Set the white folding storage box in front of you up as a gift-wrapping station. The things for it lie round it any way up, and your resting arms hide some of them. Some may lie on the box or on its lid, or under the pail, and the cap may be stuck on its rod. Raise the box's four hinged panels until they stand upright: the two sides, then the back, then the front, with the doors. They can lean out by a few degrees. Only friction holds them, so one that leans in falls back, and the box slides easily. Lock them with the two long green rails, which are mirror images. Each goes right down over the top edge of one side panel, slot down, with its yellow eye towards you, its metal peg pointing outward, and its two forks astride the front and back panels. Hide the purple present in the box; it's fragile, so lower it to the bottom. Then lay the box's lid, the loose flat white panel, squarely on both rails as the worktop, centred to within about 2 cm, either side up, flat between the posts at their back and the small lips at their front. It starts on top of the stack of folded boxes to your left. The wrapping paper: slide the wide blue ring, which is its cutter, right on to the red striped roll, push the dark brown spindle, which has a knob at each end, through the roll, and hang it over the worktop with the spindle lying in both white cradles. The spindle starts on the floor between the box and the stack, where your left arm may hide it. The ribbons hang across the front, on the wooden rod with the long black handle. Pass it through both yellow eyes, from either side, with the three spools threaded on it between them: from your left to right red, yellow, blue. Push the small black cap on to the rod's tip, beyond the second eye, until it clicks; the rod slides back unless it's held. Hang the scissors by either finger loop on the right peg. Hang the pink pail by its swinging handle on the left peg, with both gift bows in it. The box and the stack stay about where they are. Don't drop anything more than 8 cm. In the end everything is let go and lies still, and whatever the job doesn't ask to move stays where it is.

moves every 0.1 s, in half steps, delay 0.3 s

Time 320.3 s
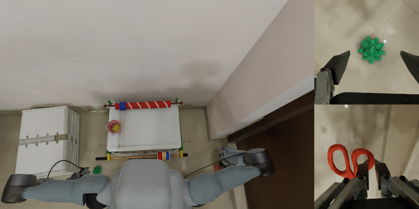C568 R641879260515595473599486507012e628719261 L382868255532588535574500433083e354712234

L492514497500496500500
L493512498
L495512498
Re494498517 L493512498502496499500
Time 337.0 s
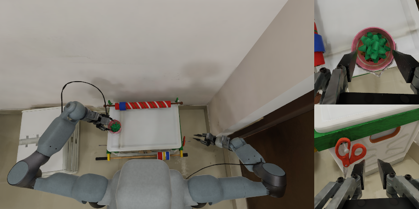C568 R573823315418550528533501594023e633713240 L429786325546589501478512403059e355717245

L467494474532516505500
L472496476532516505500
L477502479532518505500
L483504483532516505500
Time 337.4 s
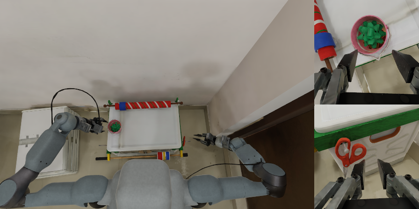C568 R573823315418550528533501594023e633713240 L421783322544588518466535413058e354706227

L489508483532516505500
L494510485531516503500
L500514489531514503500
L500518494533514502500
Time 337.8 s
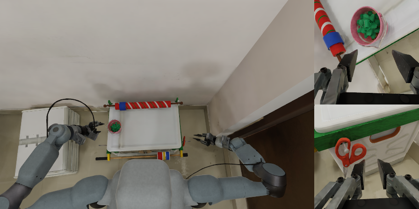C568 R573823315418550528533501594023e633713240 L415783320544583535455554429058e358696211

L503518492533516502500
L502518493531514503500
L501516497531512503500e506486493
L501516497533514502500e501488504
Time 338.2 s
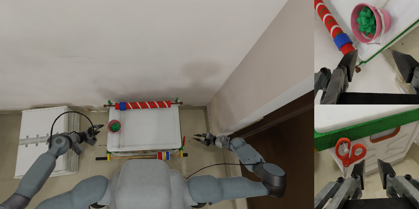C568 R573823315418550528533501594023e633713240 L414786319546573550446568451058e361691203

L498516494518508502500
L493518494515506501500
L497510503527510503500
L495516498518506502500
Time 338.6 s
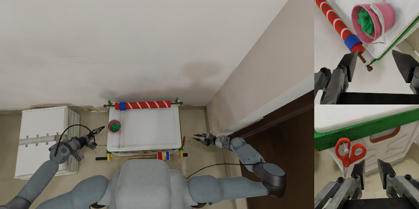C568 R573823315418550528533501594023e633713240 L414788319551561561440576474058e362689201

L497514497518508502500
L498512501527512505500
L495516498518506502500
L495512498
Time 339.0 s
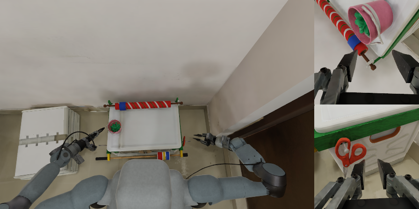C568 R573823315418550528533501594023e633713240 L414790319554552567438578490058e361690203

hold
hold
hold
L517510517
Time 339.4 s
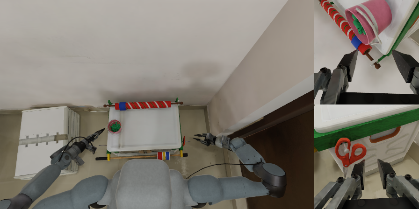C568 R573823315418550528533501594023e633713240 L413792319556545569437578500058e360692206

L532520533
L537520535
L528516530
L521516528
L521514528
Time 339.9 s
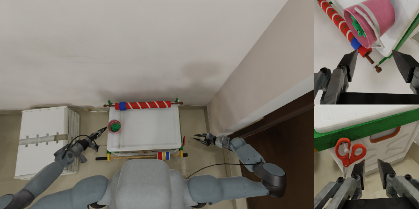C568 R573823315418550528533501594023e633713240 L417795324556545569437578500058e358695210

L511490513501500502488
L504464499501500502488
L500452496500500500477
L506450498502500499483
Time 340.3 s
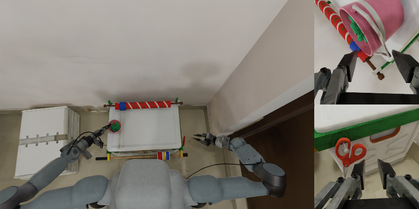C568 R573823315418550528533501594023e633713240 L422797329556545569437578500057e356699216

L510458498502500512466
L516466498501502525474
L523472500501502532484e508478486
L522480500503502535500e504482499
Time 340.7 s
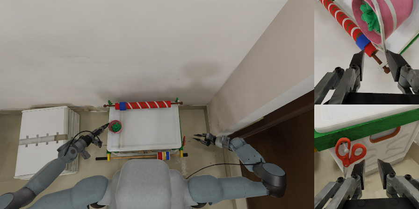C568 R573823315418550528533501594023e633713240 L421790328554547570435576499030e358696210

L522488496501504536500
L520488497500502534500
L518490497501502519491
L518492497501502504491
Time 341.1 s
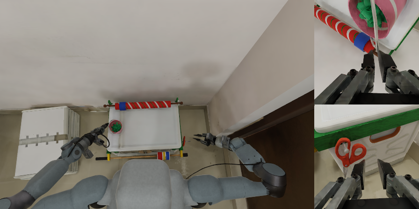C568 R573823315418550528533501594023e633713240 L422786328543557570420561499009e359693207

hold
hold
hold
hold
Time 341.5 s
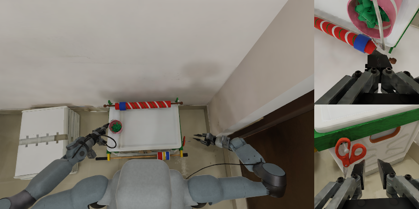C568 R573823315418550528533501594023e633713240 L425785328534563570412548500000e359693207

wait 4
L489484487500500496526
L479470472501500491526
L474486476500498478521
L482506486498496467506
L471520492497492463500
L469520492498494462500
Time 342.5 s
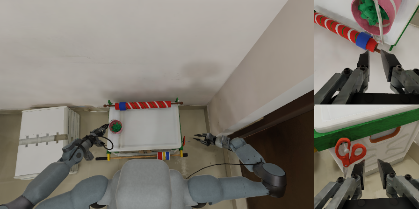C568 R573823315418550528533501594023e633713240 L423782325537561570414551501019e361690203

L483524500498496477500
L495526508498496490500
L508516510500498494500
L504514509
